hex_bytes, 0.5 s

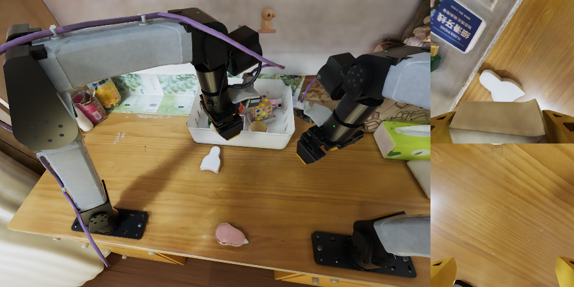R 226 439 280, -9 100 4, 90 6 44, 75. L -10 391 343, 10 99 7, 44 2 -90, 60. Camera 543, -6 81 59, 100 8 0

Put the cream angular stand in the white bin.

79C5D47F28198326D92F48EE45786083B858AF5CA5
